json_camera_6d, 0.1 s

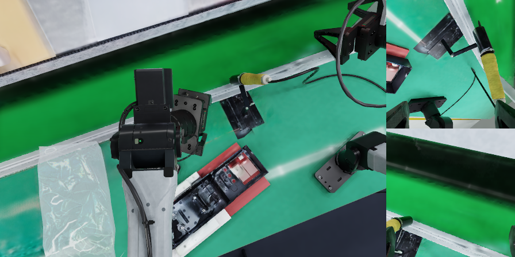R 285 -212 521, -56 -47 69, 75 -63 18, 98. L 22 -23 559, 47 -18 87, 13 -95 -27, 73. Camera 760, 0 -25 -97
{"right": {"position": [0.285, -0.212, 0.521], "rotation": [-0.349, -0.616, -0.706, 0.753, -0.633, 0.179], "gripper": 0.098}, "left": {"position": [0.022, -0.023, 0.559], "rotation": [-0.874, -0.238, 0.423, 0.129, -0.954, -0.270], "gripper": 0.073}}

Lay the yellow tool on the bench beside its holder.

{"right": {"position": [0.285, -0.212, 0.520], "rotation": [-0.349, -0.616, -0.706, 0.753, -0.633, 0.179], "gripper": 0.098}, "left": {"position": [0.056, -0.052, 0.567], "rotation": [-0.834, -0.171, 0.524, 0.022, -0.960, -0.278], "gripper": 0.073}}
